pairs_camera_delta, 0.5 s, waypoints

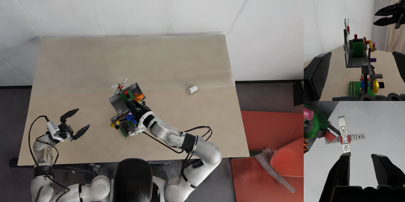R -87 3 795, -66 -60 45, -54 -4 -84, 27. L -275 69 804, 80 -59 11, 60 75 -29, 78. Camera 1092, 1 -38 -92

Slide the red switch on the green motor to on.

R: position x=+7 y=-7 z=+20 rotation rx=+12.6 ry=+17.2 rz=-9.9 grip=+1 | L: position x=+0 y=+0 z=+0 grip=+1
